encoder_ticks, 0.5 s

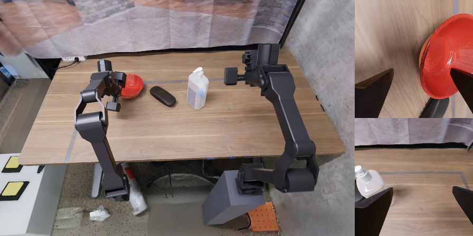R joints 0 69 74 -43 -1 0, 354 -248 294, 79 2 -61, 2 -100 0, 85. L joints 7 112 82 -35 9 -72, 460 280 68, 43 -10 -90, 87 -20 44, 81. Camera -191 41 834, 55 -3 -84, -6 -100 0
2046,2832,2894,1561,2036,2042,85,2128,3321,2979,1649,2146,1233,81

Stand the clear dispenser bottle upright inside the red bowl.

2046,2832,2894,1561,2036,2042,85,2133,3282,3009,1581,2148,1237,80
